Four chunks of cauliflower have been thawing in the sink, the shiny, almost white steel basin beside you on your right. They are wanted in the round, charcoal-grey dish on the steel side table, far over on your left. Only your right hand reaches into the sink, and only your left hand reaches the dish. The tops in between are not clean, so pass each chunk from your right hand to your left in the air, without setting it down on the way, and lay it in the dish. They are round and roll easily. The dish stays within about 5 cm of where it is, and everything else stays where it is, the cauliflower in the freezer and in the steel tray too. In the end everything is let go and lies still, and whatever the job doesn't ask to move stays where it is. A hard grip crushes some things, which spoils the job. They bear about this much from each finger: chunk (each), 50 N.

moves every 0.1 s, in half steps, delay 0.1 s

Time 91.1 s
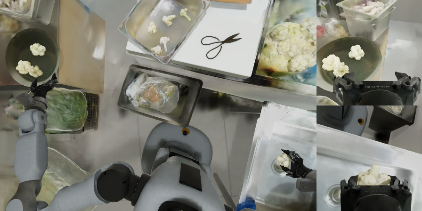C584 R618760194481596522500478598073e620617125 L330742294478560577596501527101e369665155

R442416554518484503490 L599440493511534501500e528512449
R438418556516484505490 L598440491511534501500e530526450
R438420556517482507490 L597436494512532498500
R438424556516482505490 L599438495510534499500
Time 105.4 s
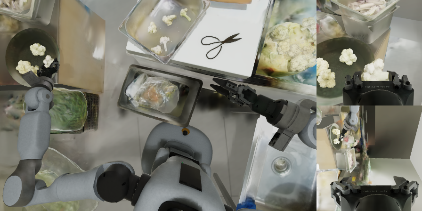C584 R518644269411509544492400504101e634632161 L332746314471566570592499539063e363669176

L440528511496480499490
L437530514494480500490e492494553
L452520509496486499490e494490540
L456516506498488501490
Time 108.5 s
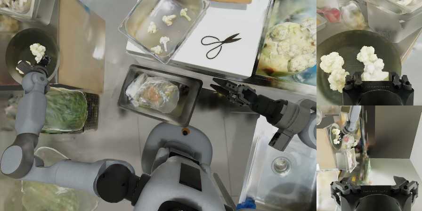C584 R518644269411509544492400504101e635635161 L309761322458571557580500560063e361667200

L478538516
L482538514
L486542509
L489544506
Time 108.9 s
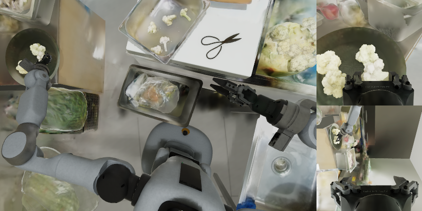C584 R518644269411509544492400504101e635635161 L306769325458571557580499560063e363665210

L492538501
L493528498
L495522497
L497520497
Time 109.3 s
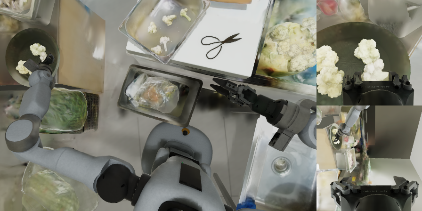C584 R518644269411509544492400504101e635635161 L306776326458571557580499560063e365663220

L497514497
L499510498
L497506499499500503524
L500502500499500503524
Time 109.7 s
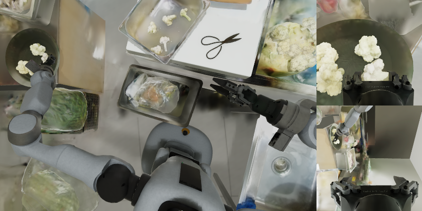C584 R518644269411509544492400504101e635635161 L305778326458571557580500560065e367661224

L500502500498500501518
L502502499500500500505
hold
hold
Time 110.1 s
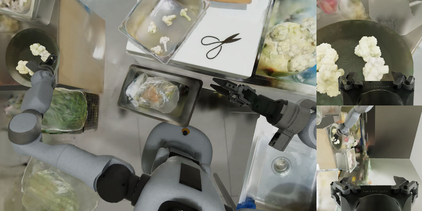C584 R518644269411509544492400504101e635635161 L305778326457570557580500560086e367661225

hold
L505490490
L510478486
L524460482
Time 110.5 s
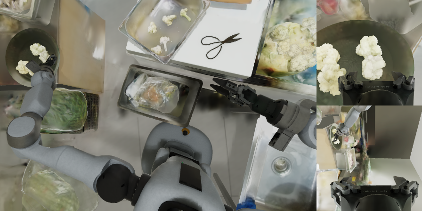C584 R518644269411509544492400504101e635635161 L305777324456571555580503560086e366663219

L536446482
L545432471
L552424464
L554422459
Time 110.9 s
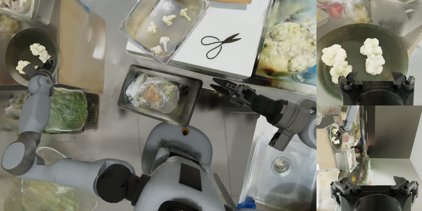C584 R518644269411509544492400504101e635635161 L310766316456571555579502561086e362667198

L556422459
L557424454
L557424454
L557426454
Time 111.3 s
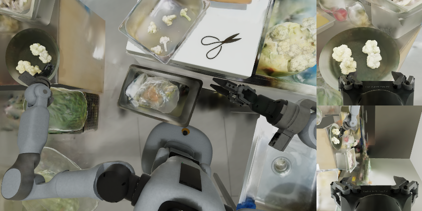C584 R518644269411509544492400504101e635635161 L319751305456571555579501561086e362668178

L556428452
L548440459
L538450469
L523472486
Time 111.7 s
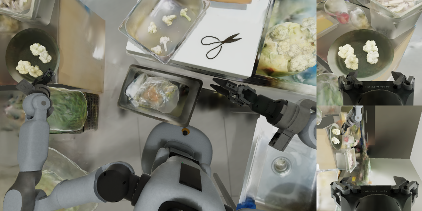C584 R518644269411509544492400504101e635635161 L327738295456571556579501561086e365666165

L510490497
hold
hold
hold
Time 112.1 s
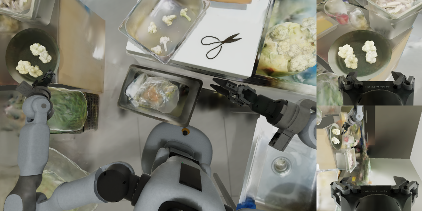C584 R518644269411509544492400504101e635635161 L329736294457570556580501560086e366666162

hold
hold
hold
hold
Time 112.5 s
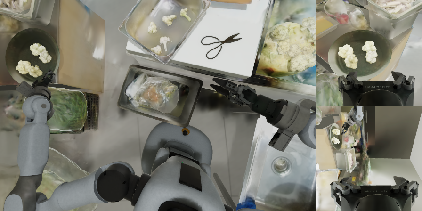C584 R518644269411509544492400504101e635635161 L329736294457570556580501560086e366666162

hold
hold
hold
hold
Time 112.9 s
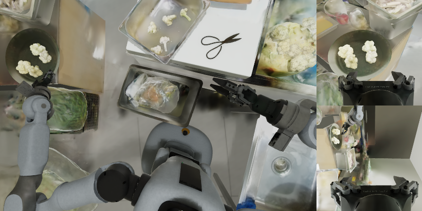C584 R518644269411509544492400504101e635635161 L329736294457570556580501560086e366666162

hold
hold
hold
hold
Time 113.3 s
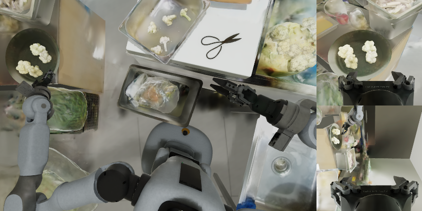C584 R518644269411509544492400504101e635635161 L329736294457570556580501560086e366666162

done
